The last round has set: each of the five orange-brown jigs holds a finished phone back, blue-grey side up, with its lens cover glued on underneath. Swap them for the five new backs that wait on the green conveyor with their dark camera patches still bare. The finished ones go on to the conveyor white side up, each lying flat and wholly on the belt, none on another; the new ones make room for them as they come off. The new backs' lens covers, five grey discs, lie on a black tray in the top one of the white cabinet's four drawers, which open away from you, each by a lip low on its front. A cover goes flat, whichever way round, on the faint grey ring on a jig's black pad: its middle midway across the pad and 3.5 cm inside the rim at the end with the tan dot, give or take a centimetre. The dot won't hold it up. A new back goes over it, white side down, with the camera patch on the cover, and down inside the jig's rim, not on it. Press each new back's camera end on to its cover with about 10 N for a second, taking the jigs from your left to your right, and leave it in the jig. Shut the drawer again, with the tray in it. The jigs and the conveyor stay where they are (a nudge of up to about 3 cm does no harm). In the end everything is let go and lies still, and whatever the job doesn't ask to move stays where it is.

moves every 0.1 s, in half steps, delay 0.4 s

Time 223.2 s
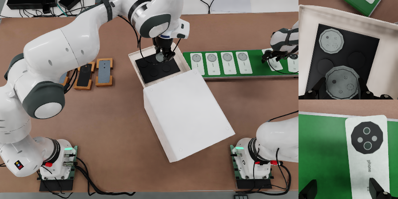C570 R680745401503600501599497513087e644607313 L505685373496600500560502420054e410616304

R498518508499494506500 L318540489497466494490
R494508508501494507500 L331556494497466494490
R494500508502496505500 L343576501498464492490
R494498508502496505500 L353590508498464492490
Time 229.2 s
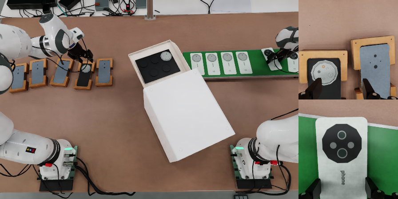C570 R687750405497600500598503518073e650612318 L397738400521598500598479496069e373603306

R323404472495502536490 L578400503498498452500
R323406472495502536490 L577400505498498452500
R323408472495502536490 L576402502498498452506
R323408472493502535490 L576400502498500453506
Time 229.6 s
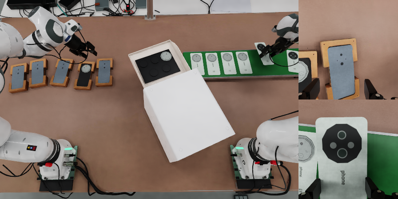C570 R666737406482598499597518517073e645607312 L409724401544590500590456497073e370600301

R323408472493502535490 L576400502499500454508
R323408474493502535490 L575400504499500454500
R325408475493502535490 L575400504498498452500
R325410475493504535490 L576402502498498452500
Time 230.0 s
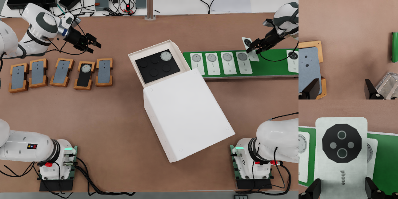C570 R639725405462592498591538515073e640602307 L421710402566575500575434498076e369599299

R325410475491506534490 L574402501498498453500
R326410473491506534490 L575404504498500453500
R326410473489506533490 L575404504498500453506
R326410473489506533490 L574406505498500453506
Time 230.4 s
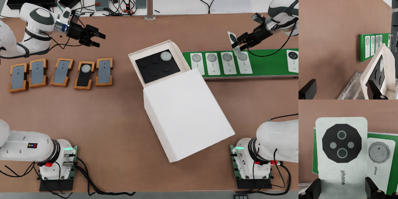C570 R611713404444583496582556515073e635599303 L433695404583555501555417499081e369599299

R326410473489506533490 L573416507498500456506
R327408476488504535490 L572426509497500458500
R327408476488504535490 L570440510496502464500
R328408479488504535490 L568448509496502469500
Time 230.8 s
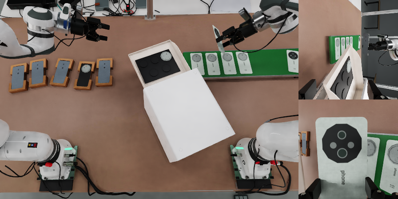C570 R583701403428570496569572513073e631598300 L445679405595532502533405499084e369599299

R328406483488504535490 L563460509497502476500
R325406489488504535490 L562468508497502480500
R322414494488504535490 L554480504499502486500
R318422498488504535490 L550490504498502490500
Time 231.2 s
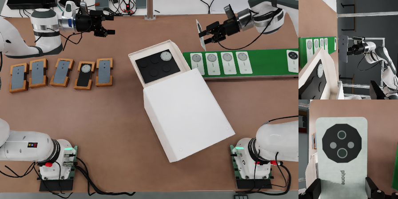C570 R555690401416554496553584510073e627598299 L456667405599512504512401499088e369600300

R313434503488504535490 L539498503498504495500
R311442506489502537490 L530502503
R309450510491502538490 L521504502
R307454513493500539490 L516504504
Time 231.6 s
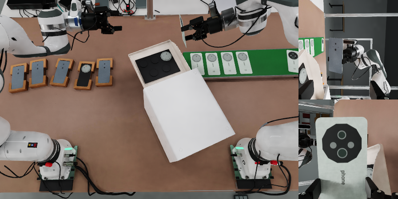C570 R529677398407536496536593507073e623598300 L464662406600501504501400500088e371601303

R315462515495500536490 L514504503
R323466517496500534490 L513504500
R347472519496502525490 L513506500
R368478518497502519490 L513506500
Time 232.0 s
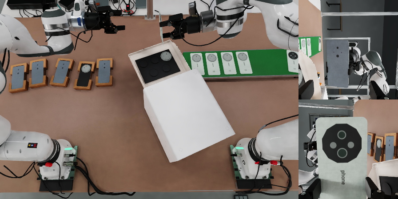C570 R501668396402519497519598502073e619602306 L467661406600500503500400499088e371601304

R407482518498500512490 L513506500
R434482517500500509490 L508504502
R460484515501500507490 L503502504
R475486514 L500500504
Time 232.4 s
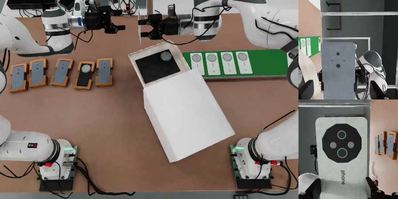C570 R477664395400505497505600500073e612609316 L467661406600499503499400499088e371602304

R481488510 L498500504
R483490507
R482490504 L501500498
R481492501 L503500499
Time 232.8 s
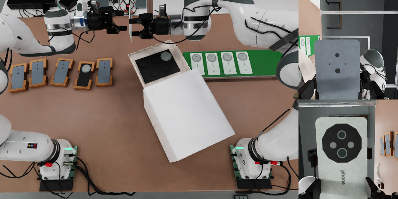C570 R469663397400501497501600499073e609614320 L469662406600499502499400500088e372602305

R481494501 L505500498
R485496503 L505498498
R487498502 L505498498
R491498504 L504498500
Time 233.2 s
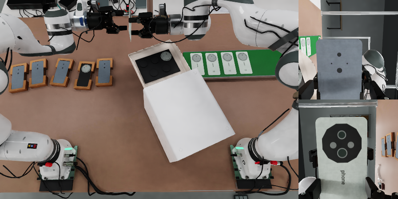C570 R468663397400500497500600500073e608614321 L469662407600500502500400500088e372602305

R492500502
R493500501 L503500499
R496500500
hold
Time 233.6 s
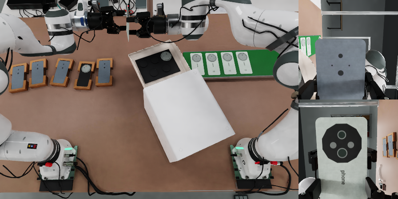C570 R466662397400500497500600500073e607615322 L470662407600500502500400500088e372602305

hold
hold
hold
L502500501500500500478
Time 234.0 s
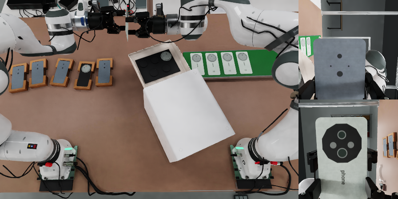C570 R465662397400500497500600500073e607616322 L470662407600500502500400500088e372602305

L502500501500500500478
L503500499500500500479
L504498497500500500492
L504498497500500500492
L504498497500500500492
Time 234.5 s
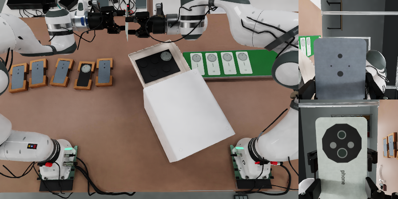C570 R465662398400499497499600500073e607616322 L470662407600500503500400500080e372602305

R501502498498500499516 L504498497
R501502498498500499516 L504498497
R501502498498500499516 L495500497
R501502498498500499506 L483504498501500503490
L450524496500500513490
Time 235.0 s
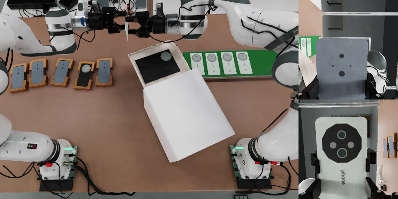C570 R465662398400499498499600500073e607616322 L470662407600500503500400500073e372602305

L422542493499500522490
L388576481501502541490
L362598470500502555490
L350618459501504566490
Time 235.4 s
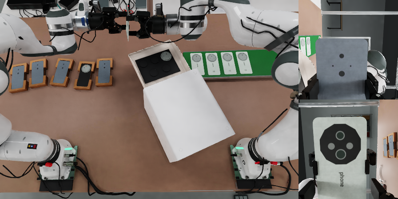C570 R464662397400500497500600500089e606616322 L470662406600500502500400501073e372602305

L349628452500504572490
L352634446500504577490
L353636445500504577490
L353638445500504577490
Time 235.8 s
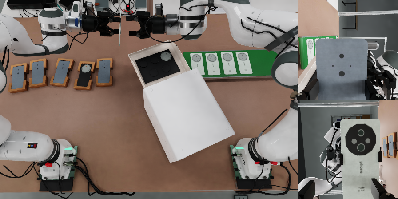C570 R464662398400500497500600500089e606616322 L458674407598519502519402500073e371601304

L352638446500504577490
L352638446500504577490
L352638446500504577490
L352638446499504579490
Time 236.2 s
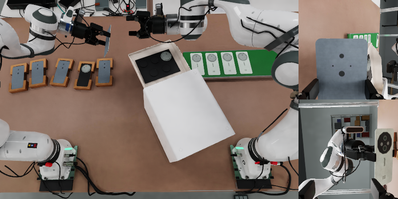C570 R465662398400500498500600499089e606616322 L438695402584554500554416499073e369599299

L352636446499506579490
L357634449501506575490
L364634453501506571490
L383630461499504561490
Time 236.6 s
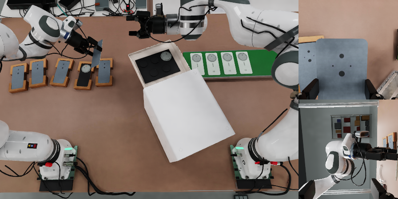C570 R465662398400500498500600499089e606616322 L417716398556583499583444498073e370598297

L401624465498504551490
L425606474497504535490
L444590482497504523490
L459562487497504514490
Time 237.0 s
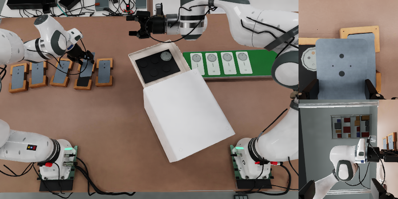C570 R465662398400500498500600499089e606616322 L400733393524597500597476496073e371599298

L467540489497504510490
L471520491498502508490
L474510493498502508490
L474506493498502508490
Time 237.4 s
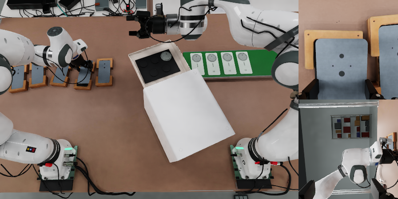C570 R465662398400500498500600499089e607616322 L390751389504600500600496496073e373603306

L475506491496504507490
L474506493497504505490
L474506493497504505490
L477508492497502505490
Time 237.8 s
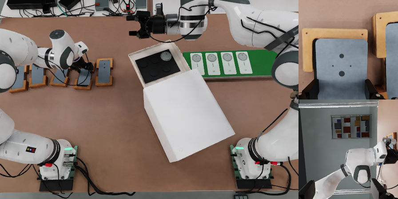C570 R465662398400500498500600499089e607616322 L390754389503600500600497496073e374604309

L485510490
L494510490
L499510493
L501508494
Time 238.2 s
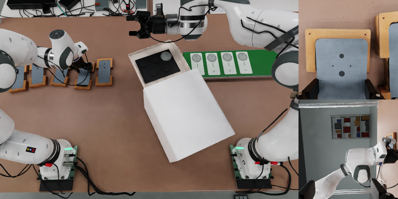C570 R465662398400500498500600499089e607616322 L388754389502600500600498495073e373605309

L502506496
L501504498
hold
hold
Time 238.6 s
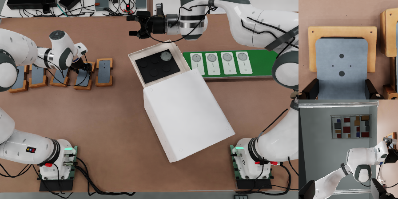C570 R465662398400500498500600499089e607616322 L386756389501600499600499494073e373605310

hold
L502500501500500500514
L502500501500500500512
L502498501500500500512
hold
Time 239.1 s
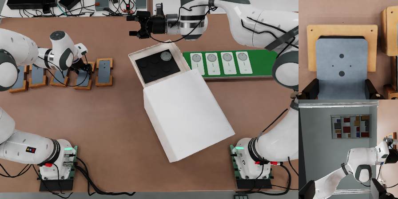C570 R465662397400500498500600499089e607616322 L386757388500600498600499494073e374605310

L499490502
L499482502502500501500
L501472512502500501488
L501464519504500502488
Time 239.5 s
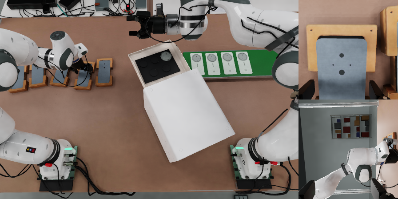C570 R465662397400500498500600499089e607616322 L386757388500600498600499494085e374605310

L503470533502500501468
L503478542500500500479
L502486544498500499464
L501496546498500499481
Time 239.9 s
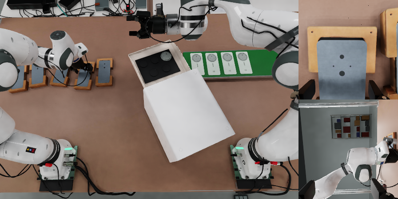C570 R465662397400500497500600499089e607616322 L387756389500600499600500494079e374605310

L500504534497500501476
L499510522496500500491
L499510511496500500484
L500506504496500500492
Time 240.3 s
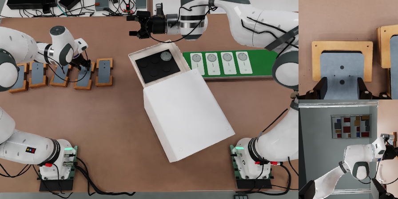C570 R465662397400500497500600499089e607616322 L387752395500600501600500495043e374605310

L499502502496500498485
L497500501498500499492
L497500501498500499485
L498500499498500499492
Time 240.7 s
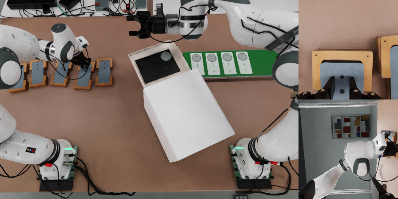C570 R465662397400500497500600499089e607616322 L387753398500600501600500495022e374607313

L500502500498500499490
L500504500
L499508502
L500508500
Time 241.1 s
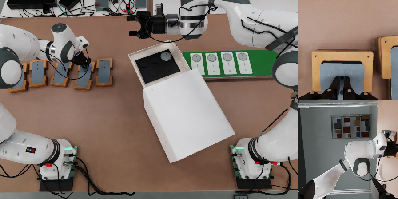C570 R465662397400500497500600499089e607616322 L387753399499600501600501495007e374607313

L500510500
L502508501
L502510501
L503512504
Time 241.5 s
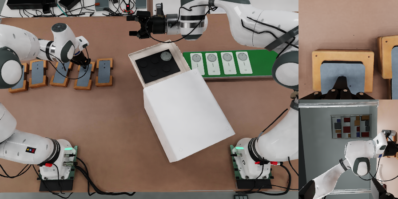C570 R465662397400500497500600499089e607616322 L387754399499600500600501495001e374608313

L503516504
L503518504
L503520504
L503522504
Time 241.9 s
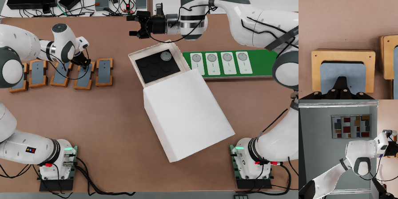C570 R465662397400500497500600499089e607616322 L387755398499600499600501495001e374608314

L503522504
L503522504
L503522504
L503522504
L503522504
L503522504
L503522504
L503522504
L503524504
L503528504
L503528504
L503528504
L503528504
L503528504
L503528504
L503528504
L503528504
L503528504
L503528504
L503528504
L503528504
L503528504
L503528504
L503528504
L503528504
L503528504
L503518504
L503508504
L507486504501500498514
L512464502
L532454499501498498517
L553450490501496498500
L580460481501492498526
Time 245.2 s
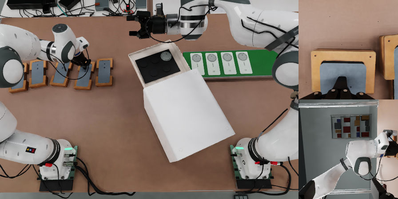C570 R465662397400500497500600499089e607616322 L387755398499600499600501495001e375608314

L600472474501492498522
L608484471501490498540
L610492472500490500529
L601498476502490501540
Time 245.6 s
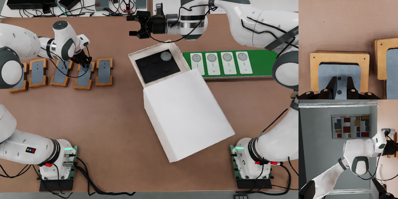C570 R465662397400500497500600499089e607616322 L390751400499600499600500496020e375607313

L593502479502490501530
L571520486502492501525
L555536491502494501512
L530542498502498501507
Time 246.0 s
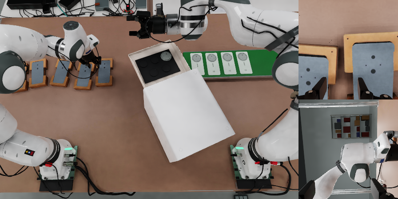C570 R465662397400500497500600499089e607616322 L406749396500600499600500501059e379607311

L519544503
L511532506
L509518505
L509506505
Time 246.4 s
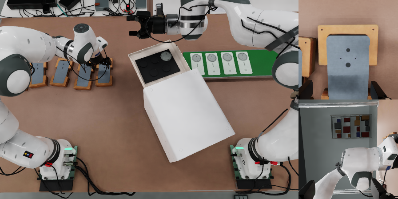C570 R465662397400500497500600499089e607616322 L416751393500600499600500505090e383608311

L509500505
L509500505
L508502502
L506504501
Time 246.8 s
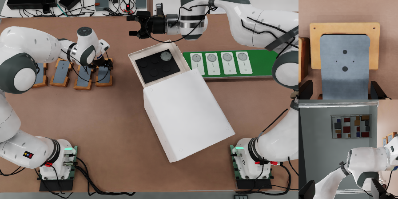C570 R465662397400500497500600499089e607616322 L417756393500600498600500505090e385610314

L505506498
L504508497
L504510497
L504512497
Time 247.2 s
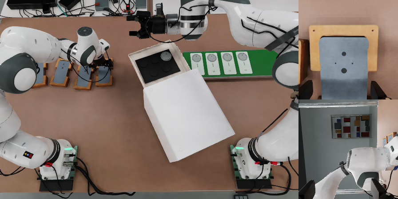C570 R465662397400500497500600499089e607616322 L417756394500600499600500505090e385610314

L504510497
L504508497
L504506497
L503504499
